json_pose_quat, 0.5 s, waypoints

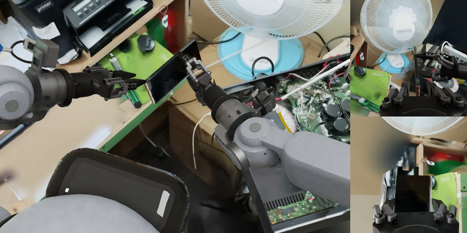R 546 97 185, 64 70 -32, -11 -33 -94, 77. L 446 174 241, 64 -55 -54, -43 -84 35, 36. Camera -9 -58 1042, 44 14 -89, 30 -95 0
{"right": {"position": [0.546, 0.097, 0.185], "rotation": [0.527, -0.777, 0.241, -0.247], "gripper": 0.077}, "left": {"position": [0.446, 0.174, 0.241], "rotation": [0.258, 0.869, -0.125, 0.403], "gripper": 0.036}}

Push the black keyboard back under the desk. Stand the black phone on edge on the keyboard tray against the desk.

{"right": {"gripper": 0.065}, "left": {"position": [0.473, 0.148, 0.216], "rotation": [0.256, 0.870, -0.118, 0.404], "gripper": 0.035}}
